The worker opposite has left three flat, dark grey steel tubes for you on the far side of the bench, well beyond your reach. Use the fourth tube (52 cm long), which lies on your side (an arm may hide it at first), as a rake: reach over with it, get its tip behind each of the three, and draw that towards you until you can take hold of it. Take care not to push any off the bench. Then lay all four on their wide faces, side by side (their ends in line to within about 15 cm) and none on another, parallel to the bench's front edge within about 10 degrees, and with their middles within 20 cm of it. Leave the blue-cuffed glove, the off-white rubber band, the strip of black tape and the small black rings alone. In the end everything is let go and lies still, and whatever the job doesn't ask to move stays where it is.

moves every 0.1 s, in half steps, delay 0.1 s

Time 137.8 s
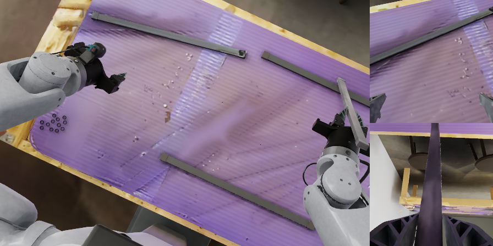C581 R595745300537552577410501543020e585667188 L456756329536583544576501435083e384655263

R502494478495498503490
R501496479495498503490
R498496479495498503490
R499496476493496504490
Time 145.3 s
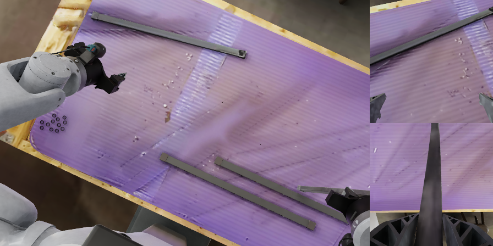C581 R585727254510588546409490540020e596621167 L456756329536583544576501435083e384655263

R503496505
R503496505
R502498504
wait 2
L495504503e500500500
L480514506504504498500e499496503
L459528512505510497500e497492504
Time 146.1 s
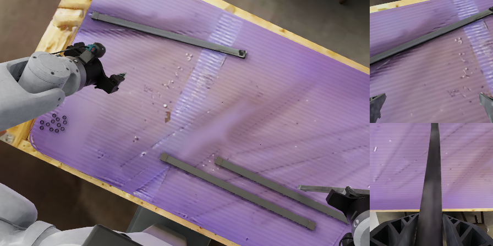C581 R585727255511588546409490540020e596621167 L455757330537582544576501435083e384655263

L431542511506516499500e497490506
L410546509507522501500e497486506
L391546494507530505500e495484507
L375542477504536507500e495484507
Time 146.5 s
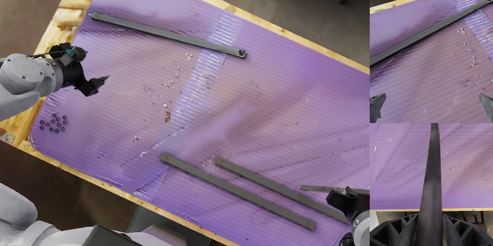C581 R585727255511588546409490540020e596621167 L443764330546579542565502424083e383653264

L363536459498542510500e495484507
L356528444496544513500e494484505
L358518436492542515500e496484505
L371508434488536515500e496486505
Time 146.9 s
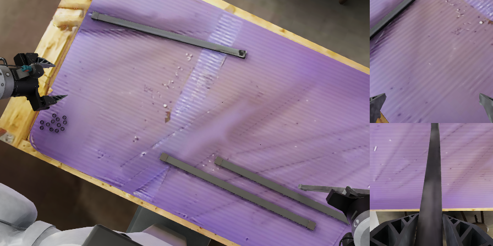C581 R585727255511588546409490540020e596621167 L417771320552582524537504407083e382650265

L398500447489528513500e497488504
L434498469493518508500e499494503
L472500490498506505500e498496501
L494500501
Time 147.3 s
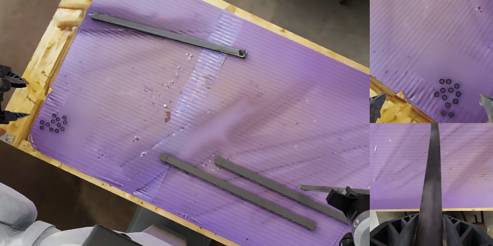C581 R585727255511588546409490540020e596621167 L400771310549587510520500402083e381648266

hold
hold
hold
R499500507e501506502
R494504523504498500490e503522505
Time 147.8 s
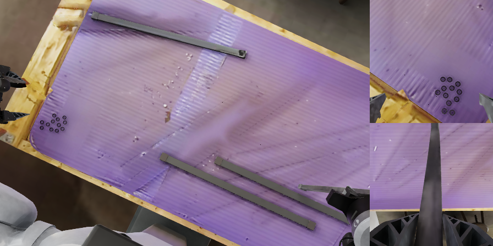C581 R585726255511588546409490540020e596622167 L399771311549587510520500402083e381648266

R488510547512498496490e505546513
R481512571516498492490e503570523
R469510595520496492490e502590535
R456506614525496492490e495602547
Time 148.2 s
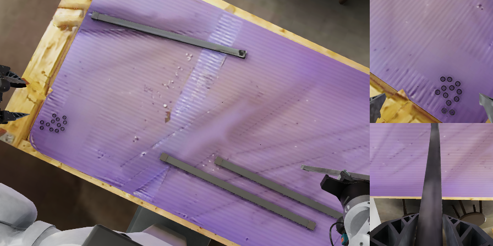C581 R584728266515583554407492537020e596632171 L399771310548587510520500402083e381648266

R442496627527496491490e489606562
R425484636529496491490e481608575
R415466644534496491490e472602585
R406454639535498493490e462594592
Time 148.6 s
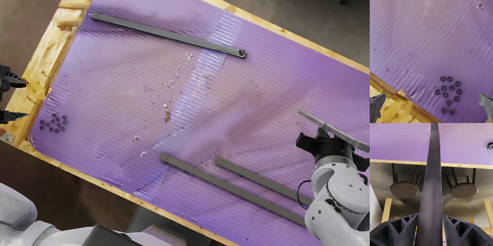C581 R574726291521569570406494534020e593652183 L399771310548587510520500402083e381648266

R399442632533498494490e457582595
R397434617531498495490e453568592
R402430601529498496490e454552585
R415436578524498499490e458538571
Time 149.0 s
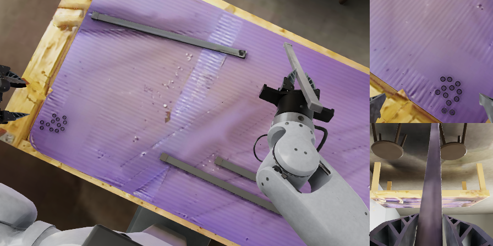C581 R557714316525550583406493532020e586667200 L399771310548587510520500402083e381648266

R435448557518498500490e467524553
R459468533511498499490e478514532
R480486513e490506515
R495498503
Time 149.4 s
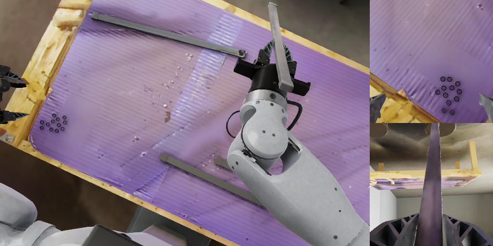C581 R546705326524540589405490530020e580672210 L399771310548587510520500402083e381648266

hold
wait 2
R492508502e496504505
R477528512496500502490e482512516
R453552522493498504490e461524534
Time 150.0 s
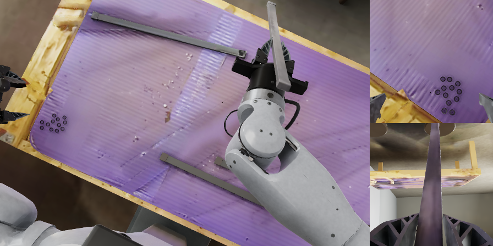C581 R545707327524540588405490530020e578673211 L399771310548587510520500402083e381648266

R424572531492496506490e443532546
R397586536490496507490e424536558
R376590535488494506490e407534564
R357582532488490504490e396528564
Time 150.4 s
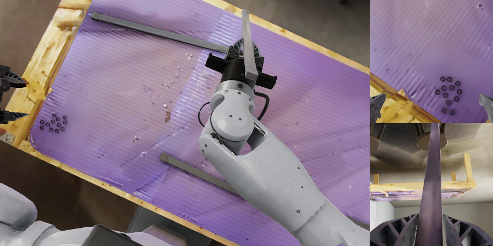C581 R530722333521546586405490529020e566678220 L399771310548587510520500402083e381648266

R350570529490490503490e392520561
R352554523492490502490e391510555
R363538518496490500490e399502544
R380522513497490499490e412498535
